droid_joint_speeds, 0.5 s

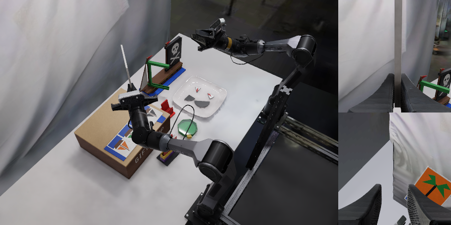R joints 8 80 -48 -37 -66 105, 355 -119 454, 62 65 44, 54 5 -84, 27. L joints 8 87 -58 68 -53 -62, 428 196 378, 77 -63 5, -64 -77 5, 6. Camera -109 693 1158, 36 -49 -79, -81 -59 0

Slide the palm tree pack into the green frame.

[0.00, 0.00, 0.00, 0.00, 0.00, 0.00, 0.73, -0.21, -0.03, 0.01, -0.16, -0.05, -0.56, 1.00]
